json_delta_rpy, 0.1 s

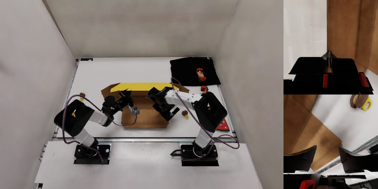R 223 -115 51, 23 -25 -94, -76 -65 -1, 80. L 336 89 159, 71 -70 -7, -10 0 -100, 2. Camera -209 2 946, 54 2 -84, 1 -100 -2

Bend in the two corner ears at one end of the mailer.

{"right": {"position": {"x": 1.2, "y": -5.1, "z": 2.2}, "rotation": {"roll": 0.8, "pitch": -1.3, "yaw": 2.7}}, "left": {"position": {"x": -0.1, "y": -0.3, "z": 0.0}, "grip": 0.00}}
